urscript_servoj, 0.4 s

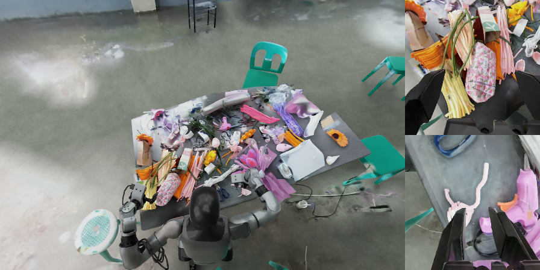R joints -58 -69 46 -2 3 24 80, 271 -205 78, -2 17 -98, 100 5 -1, 25. L joints 60 57 108 -32 -83 64 -46, 152 288 256, 75 -27 -61, -32 -95 3, 82. Camera -109 14 1199, 54 3 -84, 6 -100 0
servoj([-1.0064, -1.2085, 0.7946, -0.0361, 0.0455, 0.4132, 1.3938]) # right
rq_move(176) # right
servoj([1.0536, 0.9963, 1.8900, -0.5608, -1.4415, 1.1145, -0.7995]) # left
rq_move(0) # left

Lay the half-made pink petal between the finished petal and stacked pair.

servoj([-0.9879, -1.1359, 0.8340, 0.0440, 0.0104, 0.3771, 1.3355]) # right
rq_move(193) # right
